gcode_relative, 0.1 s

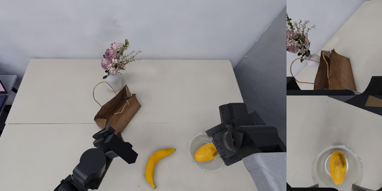R 253 -263 156, 17 -33 -93, -92 -39 -3, 68. L 308 106 187, 87 -33 -36, -49 -66 -57, 46. Camera 150 -1 751, 47 0 -88, -1 -100 0

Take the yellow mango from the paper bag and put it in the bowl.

T2 G91 G1 X0.4 Y0.2 Z0.1 A-0.1 B0.0 C-0.2 S45.3
